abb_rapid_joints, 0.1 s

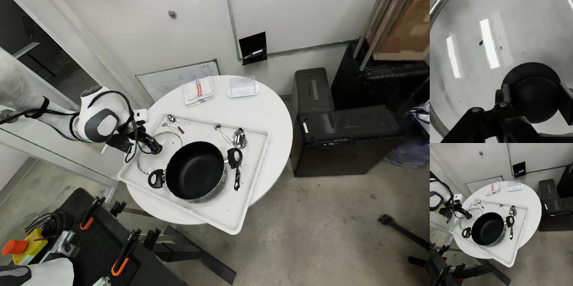R joints 22 44 -2 -128 7 172 11, 477 150 84, -2 -3 -100, -4 100 -3, 46. Camera 351 -440 640, 37 47 -81, 48 -84 -27
MoveAbsJ [21.7,43.5,-2.4,-127.7,7.3,172.0,11.3], vmax, fine, tool0;
g_MoveTo 45.9;

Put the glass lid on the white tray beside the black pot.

MoveAbsJ [19.9,49.1,-0.6,-124.0,7.8,175.2,10.8], vmax, fine, tool0;
g_MoveTo 5.5;
